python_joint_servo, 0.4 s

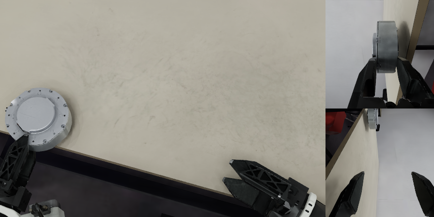R joints -62 -67 121 -17 -29 7 -58, 226 -45 89, 44 90 -1, 1 0 100, 74. L joints 16 18 31 12 83 -46 27, 253 259 34, 99 -17 -3, -2 1 -100, 28. Camera 54 32 681, 40 4 -92, 11 -99 0
right.servo_j([-1.077, -1.165, 2.116, -0.295, -0.507, 0.115, -1.014])
right.gripper.move(0.074)
left.servo_j([0.274, 0.315, 0.540, 0.211, 1.448, -0.801, 0.467])
left.gripper.move(0.028)

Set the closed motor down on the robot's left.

right.gripper.move(0.075)
left.servo_j([0.249, 0.320, 0.528, 0.270, 1.493, -0.790, 0.521])
left.gripper.move(0.000)
